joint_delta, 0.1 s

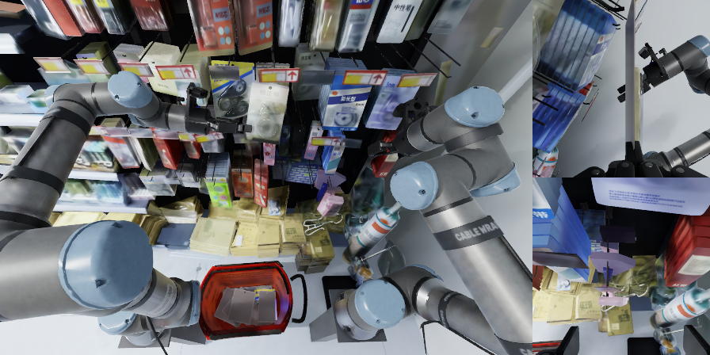R joints -72 -53 -112 -78 82 17, 371 -418 1164, 47 0 -88, -1 -100 -1, 88. L joints -84 -87 -89 -153 14 119, 408 8 1246, -9 -99 -12, -86 2 51, 3. Camera -115 -31 1662, 63 -2 -78, -2 -100 1

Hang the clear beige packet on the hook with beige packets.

L485495516524486465497
